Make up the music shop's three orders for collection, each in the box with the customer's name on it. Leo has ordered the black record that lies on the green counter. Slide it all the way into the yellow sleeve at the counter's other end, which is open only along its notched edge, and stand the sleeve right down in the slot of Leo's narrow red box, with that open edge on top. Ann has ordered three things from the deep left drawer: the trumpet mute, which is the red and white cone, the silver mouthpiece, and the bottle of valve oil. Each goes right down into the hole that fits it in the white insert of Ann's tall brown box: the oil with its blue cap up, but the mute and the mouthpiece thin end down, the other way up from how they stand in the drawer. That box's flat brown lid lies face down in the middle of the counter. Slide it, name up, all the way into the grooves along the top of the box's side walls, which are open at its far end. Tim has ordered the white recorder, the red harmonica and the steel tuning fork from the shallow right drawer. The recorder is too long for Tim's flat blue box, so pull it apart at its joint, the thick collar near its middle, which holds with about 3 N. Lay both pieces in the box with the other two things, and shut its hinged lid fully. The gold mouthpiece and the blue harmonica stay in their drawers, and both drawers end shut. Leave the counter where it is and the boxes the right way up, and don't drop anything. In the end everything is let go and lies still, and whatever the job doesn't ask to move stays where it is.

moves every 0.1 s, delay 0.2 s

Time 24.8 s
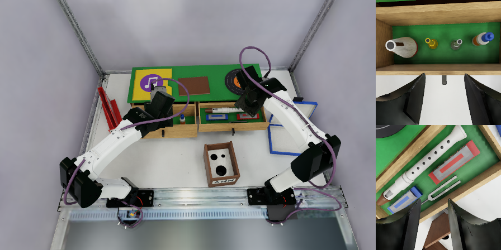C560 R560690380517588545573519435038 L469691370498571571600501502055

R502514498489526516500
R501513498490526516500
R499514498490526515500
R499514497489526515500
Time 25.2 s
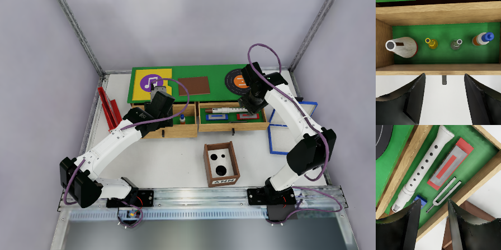C560 R563693382516593534553521418038 L469691370498571571600501502055

R498514497489526516500
R498514497489524515500
R498513495490522513500
R497511495492518511500
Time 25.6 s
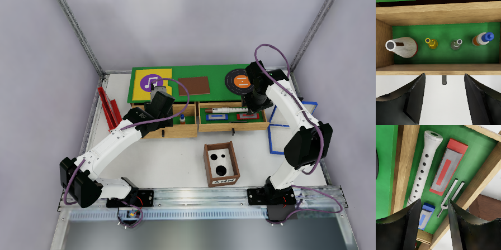C560 R565697383512597523530519406038 L469691370498571571600501502055

R496510494492516510500
R497510493492514509500
R497511493492514509500
R497511492492512508500
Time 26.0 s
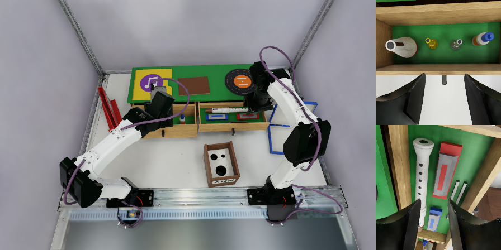C560 R565700384508598517514516402038 L469691370498571571600501502055

R496508491493509506500
R495507490494506505500
R495507490494504504500
R495506490494503504500
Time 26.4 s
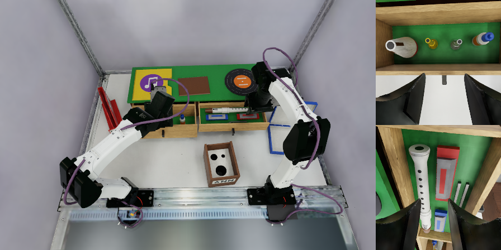C560 R566701385506599515506515401038 L469691370498571571600501502055

R495506490494502504500
R495506490494502503500
R496505491495502503500
R497504492496502502500
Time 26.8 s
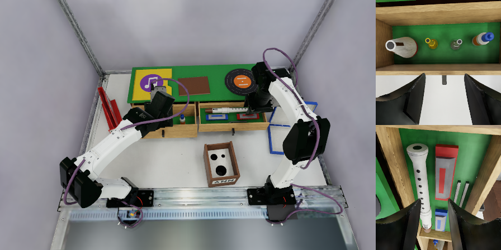C560 R565701384505599513504513401038 L469691370498571571600501502055

R498504494
R499503496
R500503497
R501502498
